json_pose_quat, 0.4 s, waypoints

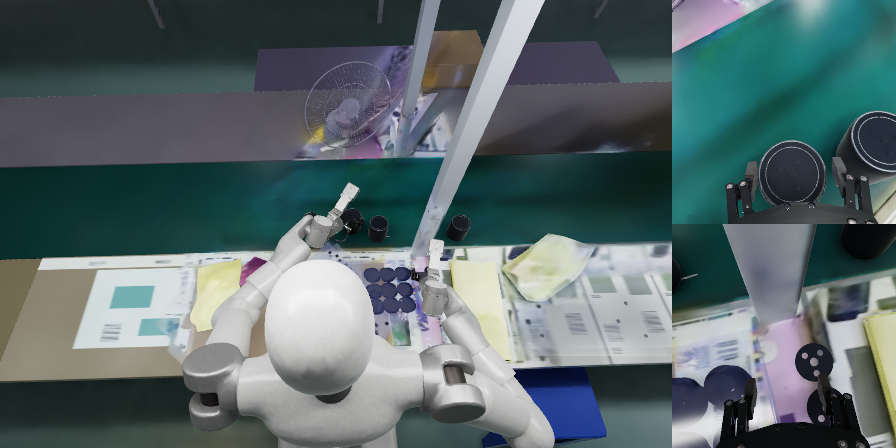R 395 -306 58, 62 -12 -77, -16 -99 2, 58. L 606 -70 94, 63 -43 -65, -57 -82 -1, 70. Camera -93 -13 1235, 50 0 -86, -1 -100 -1
{"right": {"position": [0.395, -0.306, 0.058], "rotation": [0.036, 0.938, -0.075, 0.336], "gripper": 0.058}, "left": {"position": [0.606, -0.070, 0.094], "rotation": [0.124, 0.865, -0.273, 0.402], "gripper": 0.070}}

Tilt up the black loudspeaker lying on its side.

{"right": {"position": [0.432, -0.264, 0.067], "rotation": [0.026, 0.937, -0.074, 0.341], "gripper": 0.059}, "left": {"position": [0.550, -0.121, 0.105], "rotation": [0.117, 0.863, -0.233, 0.432], "gripper": 0.071}}
